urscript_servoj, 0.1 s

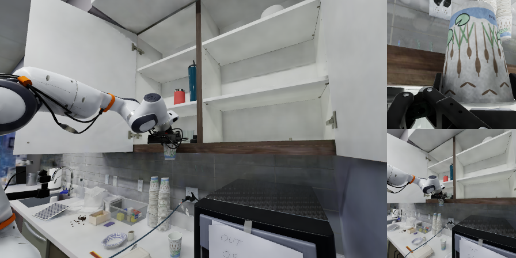R joints 5 -23 -2 -118 39 145 -48, 611 73 658, 73 40 -56, -47 88 1, 83. Camera -60 -552 634, 82 56 12, 57 -82 -1
servoj([0.0801, -0.3975, -0.0312, -2.0553, 0.6722, 2.5273, -0.8345])
rq_move(16)

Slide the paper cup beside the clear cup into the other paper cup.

servoj([0.1509, -0.4159, -0.0813, -2.1634, 0.7921, 2.6036, -1.0017])
rq_move(17)
